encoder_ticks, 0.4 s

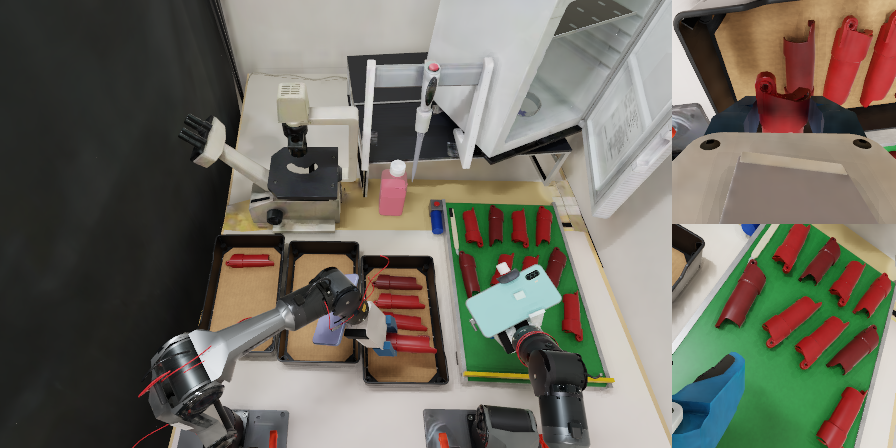R joints -6 34 -37 1 54 104, 218 -307 159, 68 -7 -73, 31 -87 37, 45. L joints -53 92 -73 -11 59 3, 169 -79 114, 5 -35 -94, 99 -9 9, 36. Camera -117 25 1007, 56 2 -83, 1 -100 -2
1984,2437,1624,2064,2666,3231,45,1446,3100,1218,1920,2720,2078,36

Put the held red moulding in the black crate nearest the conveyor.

1686,2533,1603,2201,2676,3077,46,1408,3115,1225,1923,2728,1991,29
